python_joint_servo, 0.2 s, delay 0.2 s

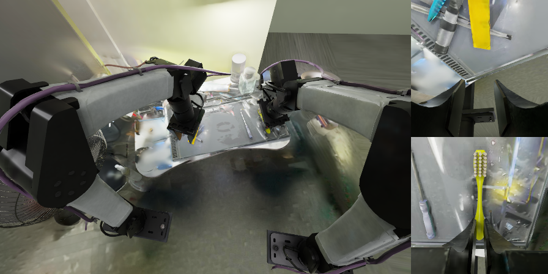R joints 16 111 73 -31 -1 -5, 384 -141 19, 33 12 -94, 35 -94 0, 9. L joints -21 104 75 -59 0 -9, 278 140 66, 3 0 -100, -21 -98 -1, 39. Camera 54 -2 564, 42 13 -90, 15 -99 -8
right.servo_j([0.273, 1.944, 1.271, -0.536, -0.024, -0.079])
right.gripper.move(0.009)
left.servo_j([-0.368, 1.815, 1.308, -1.037, -0.008, -0.149])
left.gripper.move(0.039)

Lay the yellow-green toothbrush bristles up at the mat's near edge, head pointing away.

right.servo_j([0.268, 1.941, 1.266, -0.529, -0.033, -0.080])
right.gripper.move(0.021)
left.servo_j([-0.362, 1.843, 1.297, -0.991, -0.003, -0.176])
